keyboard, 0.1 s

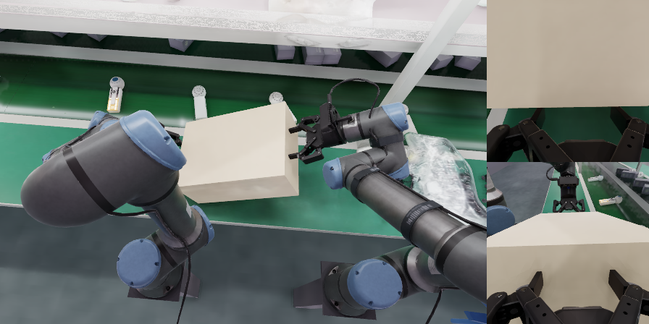R 153 759 459, -82 57 7, 9 0 100, 88. L -190 914 486, 78 63 -6, -8 0 -100, 88. Camera 1015, 2 89 46, 100 -2 0

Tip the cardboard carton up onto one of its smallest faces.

R> a3 r3 L> a1 f1 l1
